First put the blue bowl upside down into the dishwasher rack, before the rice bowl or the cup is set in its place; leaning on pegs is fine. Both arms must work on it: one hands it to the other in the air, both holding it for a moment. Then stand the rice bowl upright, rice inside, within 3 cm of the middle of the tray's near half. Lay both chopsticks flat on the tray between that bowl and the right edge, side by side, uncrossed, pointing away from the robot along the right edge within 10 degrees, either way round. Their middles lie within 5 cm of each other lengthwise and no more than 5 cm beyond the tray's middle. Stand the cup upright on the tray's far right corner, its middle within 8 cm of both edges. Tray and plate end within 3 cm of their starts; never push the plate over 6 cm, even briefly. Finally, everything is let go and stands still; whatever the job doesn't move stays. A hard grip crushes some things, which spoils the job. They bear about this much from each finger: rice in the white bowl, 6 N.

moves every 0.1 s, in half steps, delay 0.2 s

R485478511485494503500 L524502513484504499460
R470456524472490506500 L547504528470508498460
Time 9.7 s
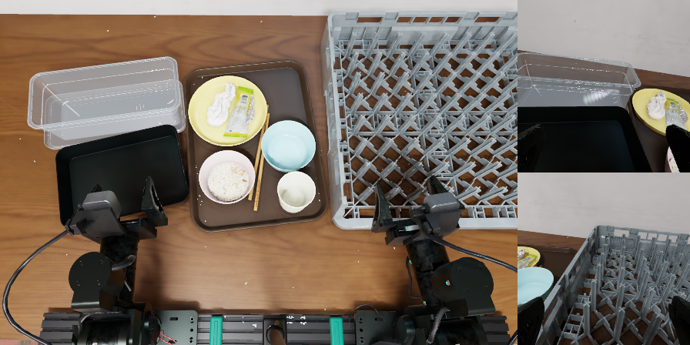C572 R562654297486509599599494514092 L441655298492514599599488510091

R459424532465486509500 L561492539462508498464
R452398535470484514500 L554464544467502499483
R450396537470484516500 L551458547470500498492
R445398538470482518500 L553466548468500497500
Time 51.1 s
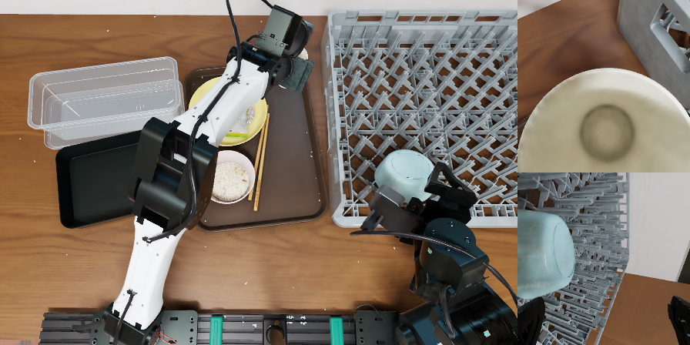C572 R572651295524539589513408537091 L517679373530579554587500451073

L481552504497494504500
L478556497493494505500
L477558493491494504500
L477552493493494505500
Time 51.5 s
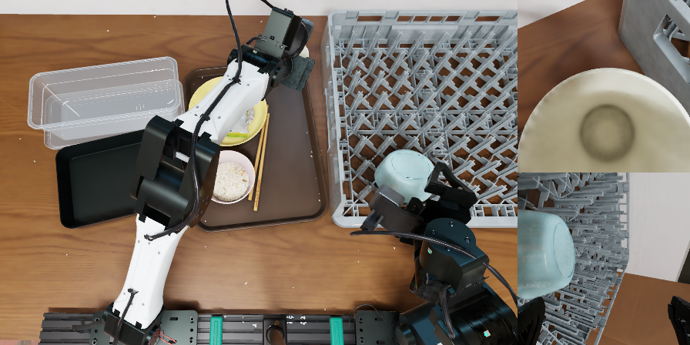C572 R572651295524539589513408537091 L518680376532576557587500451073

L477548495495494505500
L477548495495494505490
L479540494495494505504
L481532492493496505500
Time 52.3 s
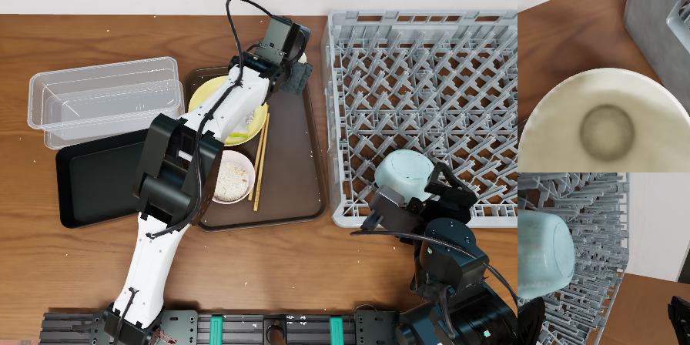C572 R572651295524539589513408537091 L517684375531576557588500453073

L485524495495498505500
L485524495495498505500
L485524495495498505490
L485524495495498505504
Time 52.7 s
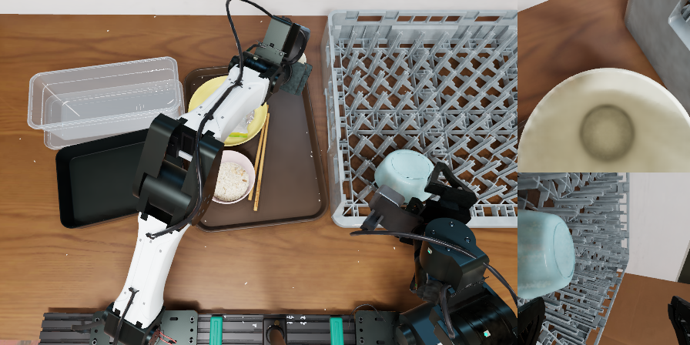C572 R572651295524539589513408537091 L517684376530576557589500454073

L485524495495498505500
L485524495495498505500
L487522495495498503490
L489516496
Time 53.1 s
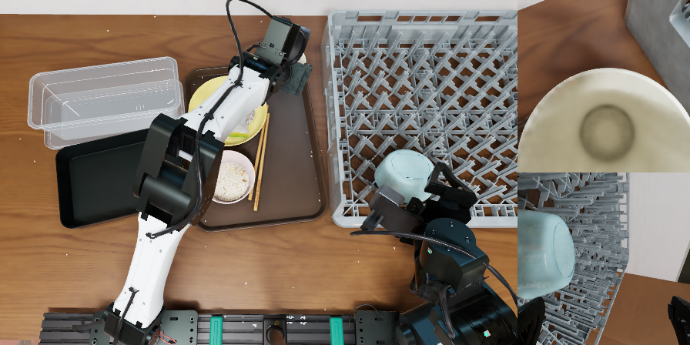C572 R572651295524539589513408537091 L517684375530577557589500454073

L489512496498498502504
L489512496
L489510496
L490506498
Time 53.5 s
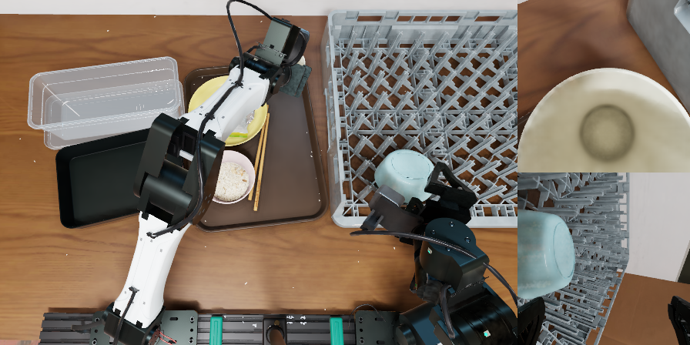C572 R572651295524539589513408537091 L517686375529577556589500454073

L490506498
L492506498498498502490
L492506498
L492506500500498502504
L492506500
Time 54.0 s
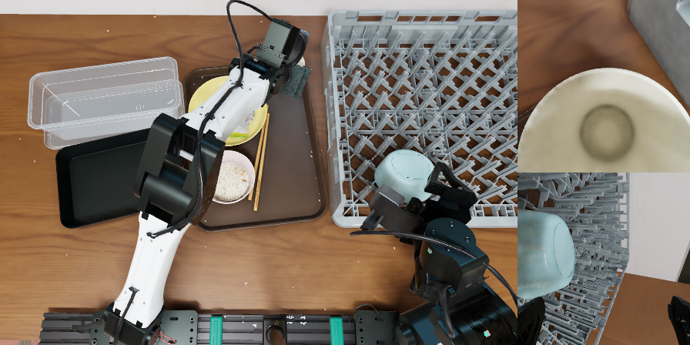C572 R572651295524539589513408537091 L516686375529578556589500454073

L492506498
L492506498
L492506498
L492506498500498502490
L492506498498498502520
L492506498498498502520
L492504500500500502513
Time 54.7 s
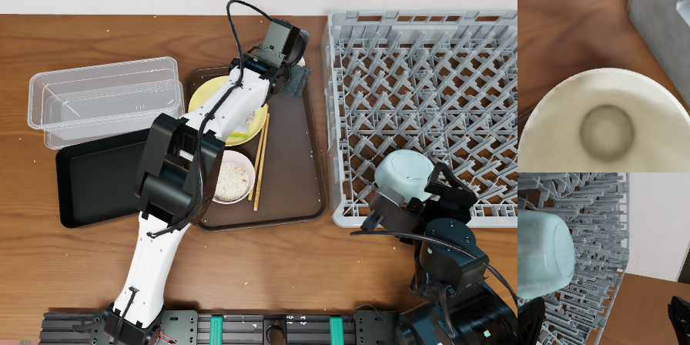C572 R572651295524539589513408537091 L516686375529578556589500454076

L494504499
L494506499
L494504499
L497462505505500497500
L500420510509500494500
L495380497509500494500
L490338488512500492500
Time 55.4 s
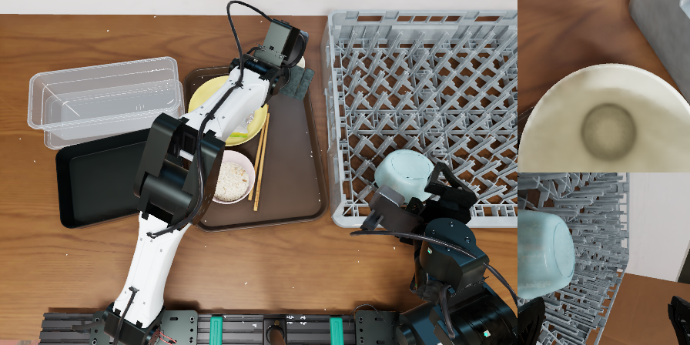C572 R572651295524539589513408537091 L516687374528578555589501454091

L498334500519500490500
L505354513523500488500
L495378487512498492500
L482394451500496498500
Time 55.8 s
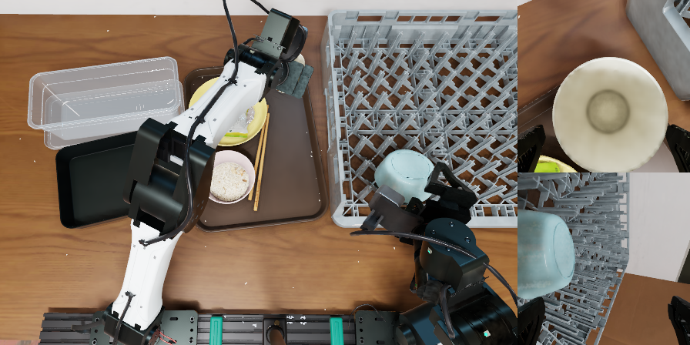C572 R572651295524539589513408537091 L514677371527579554589501454091

L480404430492492500500
L481418423487490501500
L489444436488490500500
L492476431481488502460
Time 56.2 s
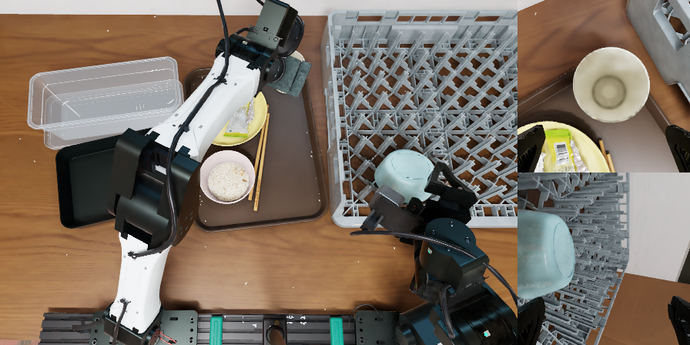C572 R572651295524539589513408537091 L510668364523583550590500457091

L492490421474486507460
L498482440483490503463
L501472445485488501482
L495474436481486502492
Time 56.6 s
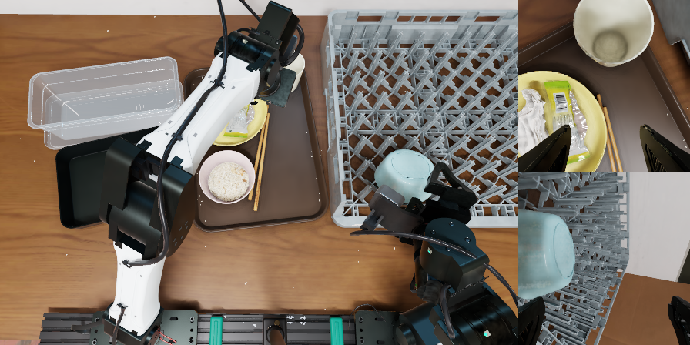C572 R572651295524539589513408537091 L506669352515592537593499463047

L498468451487488501500
L502462449488486500500
L497462436481484502500
L502458449488486500500
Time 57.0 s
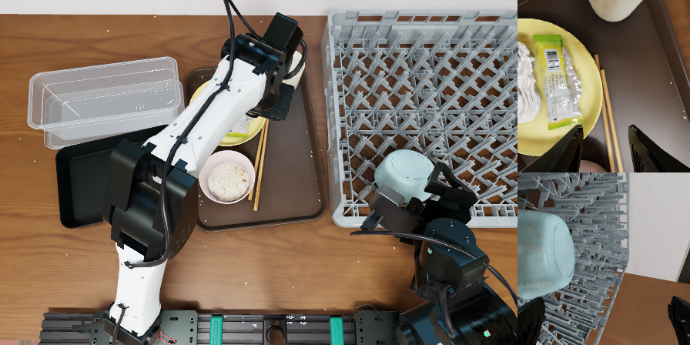C572 R572651295524539589513408537091 L503673342508597523595500470034

L510472461488486498500
L512484464486486497500
L511490466486486497500
L518506481491490496500
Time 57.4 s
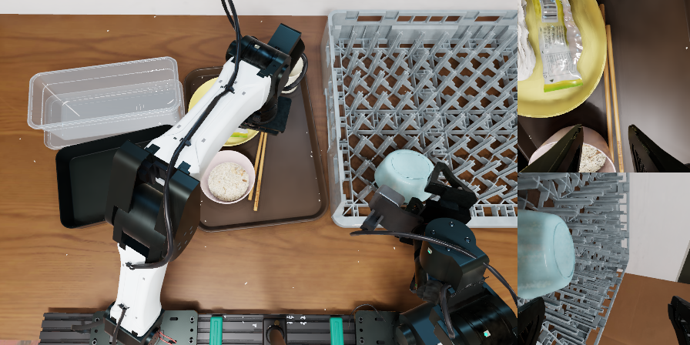C572 R572651295524539589513408537091 L500674332500600509597502477034

L520518492493494496500
L518526493493496496500
L518526493493498496500
L518520493495498497500
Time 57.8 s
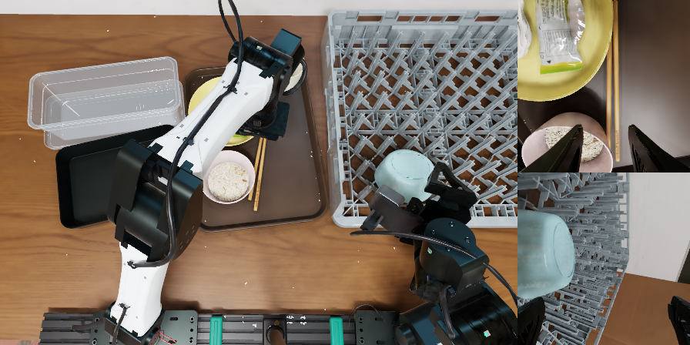C572 R572651295524539589513408537091 L500676330498600504598503482034

L517518495495498497500
L515520495495498497500
L517518495497500495500
L517516497497500495500
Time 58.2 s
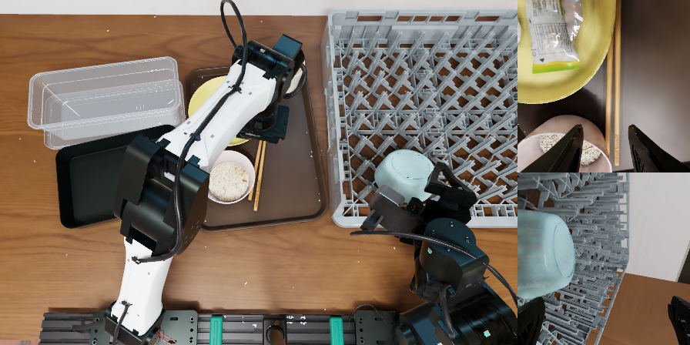C572 R572651295524539589513408537091 L500680329497600500599503484034

L514514493
L512512492
L512508492
L512506492
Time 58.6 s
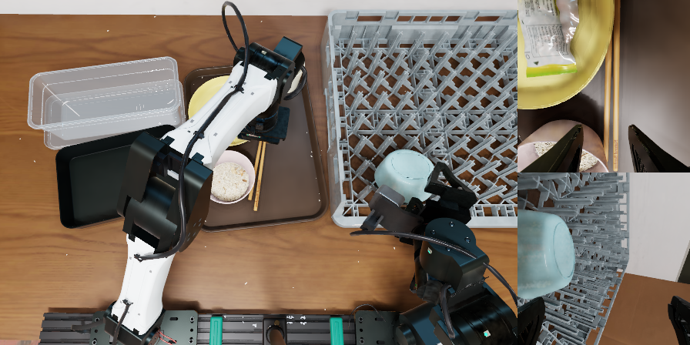C572 R572651295524539589513408537091 L500682330497600500599503484034

L512506492
L512506492
L512506492
L512506492
L512506492
L511506494
L511504494
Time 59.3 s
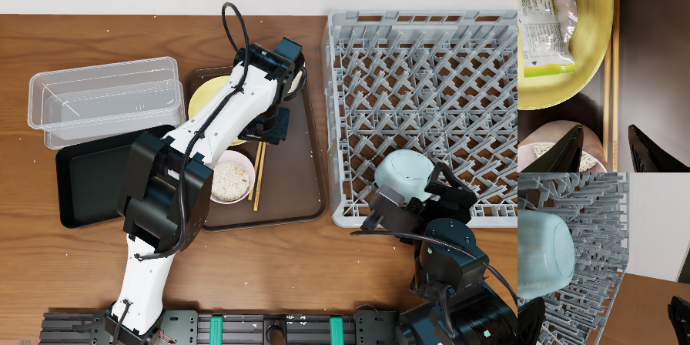C572 R572651295524539589513408537091 L500682329497600500599503484034

L509504494
L509504494
L509502494
L509502494
L511502496
L511502494
L511502494
L509502496
L509502496
L509502496
L509502496
L509502496
L509502496
L511502494
L509502496
L507502497
L504502499
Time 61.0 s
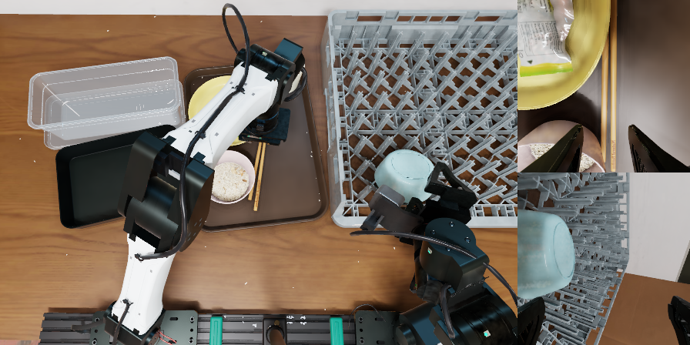C572 R572651295524539589513408537091 L501682329498600499599502484034

L504502499
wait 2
L502506498
L500512498502500498500
L498516498504500501500
L495514493504500501500
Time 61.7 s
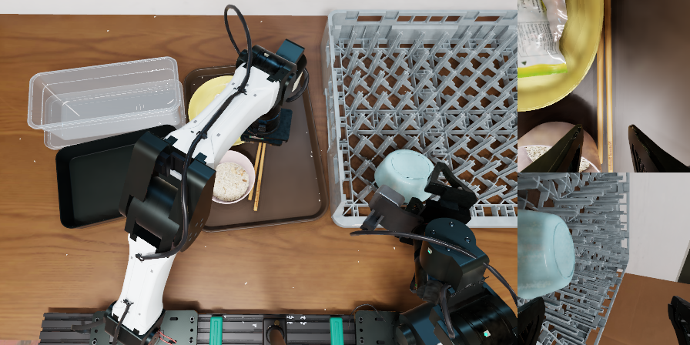C572 R572651295524540589513408537091 L502683329499600499599501484034

L496508497506500499500
L496504497506500499500
L496490501506498499500
L498486502508500500500
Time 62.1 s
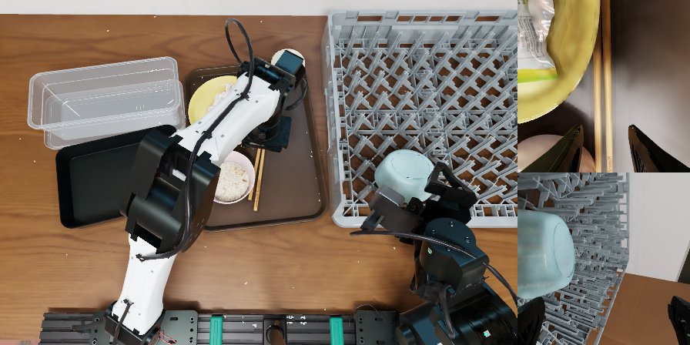C572 R572651295524540589513408537091 L502689328499600499599501484034

L497488504511500498500
L497490504511500498500
L495484503510500500500
L496480507511500498500
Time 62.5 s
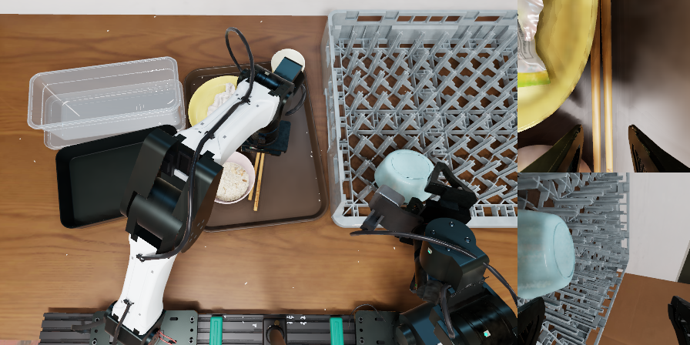C572 R572651295524540589513408537091 L502693327499600500599501484034

L496480507511500498500
L496476507511500498500
L496476507510500500500
L498478510510500500500
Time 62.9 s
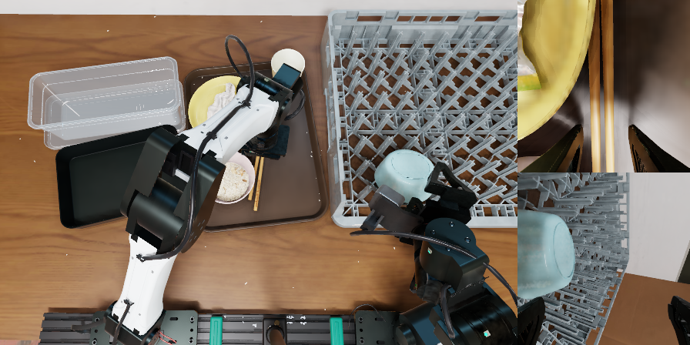C572 R572651295524540589513408537091 L502696327500600500599501484034

L496480509510500500500
L496486507508500500500
L496490507508500500500
L500500500500500500500
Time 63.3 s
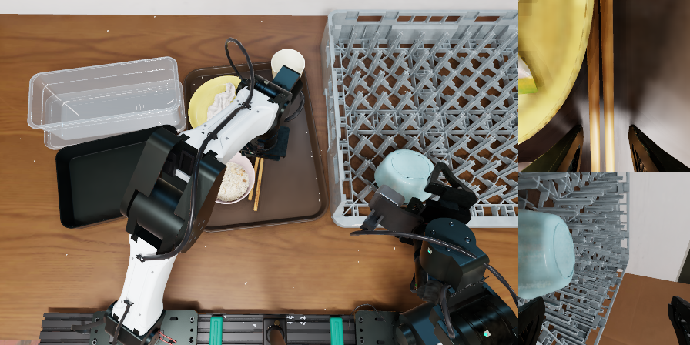C572 R572651295524540589513408537091 L502697327500600501599500484034

hold
hold
hold
L500498502500500500473
L500500502500500500473
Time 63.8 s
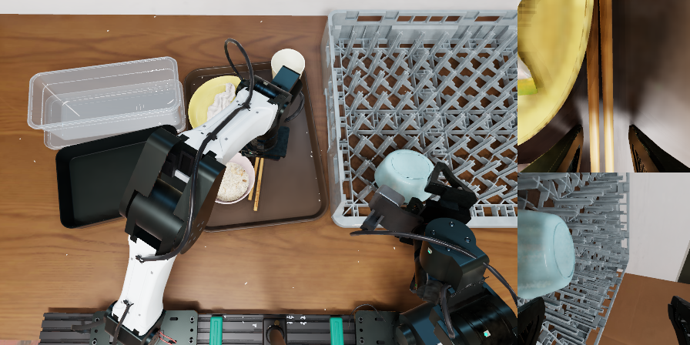C572 R572651295524540589513408537091 L502697327500600502599500484034

L498498502502500500488
hold
hold
hold
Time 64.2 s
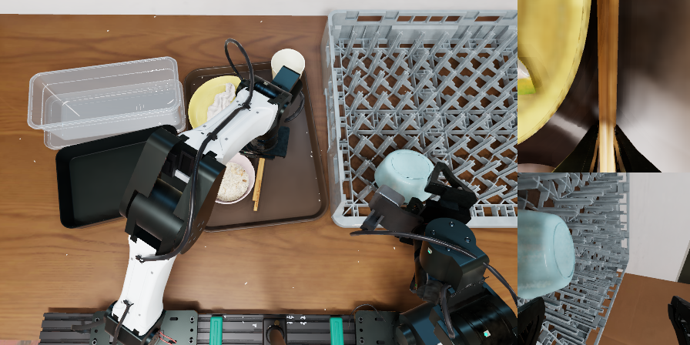C572 R572651295524540589513408537091 L502697327501600502599500484010

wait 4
L516468511507500497491
L536438524511500494491
L554426524509494494491
L571420523509486496491
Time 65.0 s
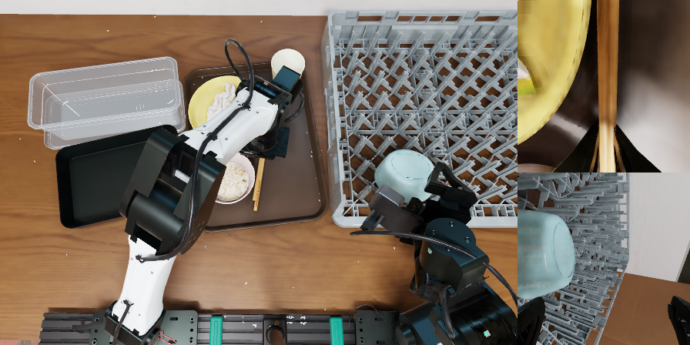C572 R572651295524540589513408537091 L502696327501600502599500484010

L570450517504472499491
L565480513500460502491
L557514512497456504491
L548526514497458504491
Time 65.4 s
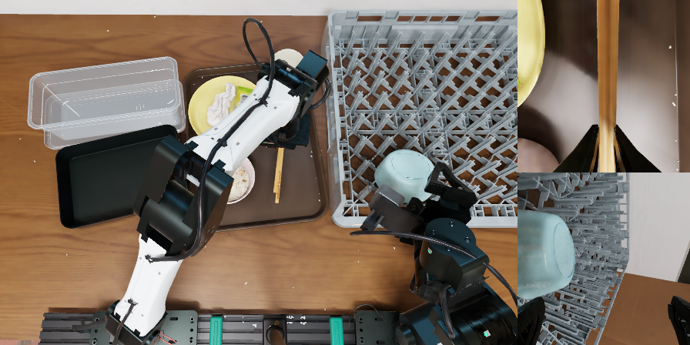C572 R572651295524540589513408537091 L513686329502600505599498490010

L532518513500468502491
L518518510502480500491
L508516510504488501491
L504518509504494501491
